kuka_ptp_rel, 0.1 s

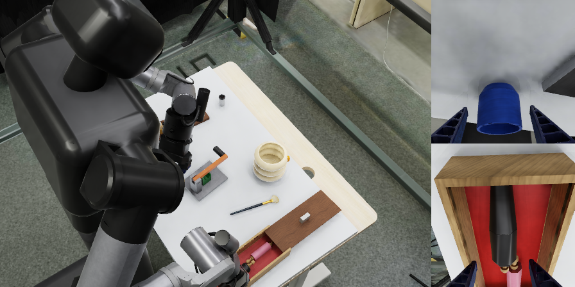R joints 31 -22 6 -122 -17 58 92, 180 -285 64, 28 2 -96, -7 100 0, 48. L joints -38 31 -61 -68 78 72 25, 182 92 26, -42 -26 -87, 52 -85 1, 61. Camera -134 -641 1369, 32 47 -83, 83 -56 0

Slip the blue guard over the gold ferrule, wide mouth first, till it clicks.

R: GRIP(47.4)
L: PTP_REL {A1 0.01, A2 0.06, A3 0.01, A4 -0.06, A5 -0.01, A6 -0.01, A7 -0.04}
L: GRIP(57.9)
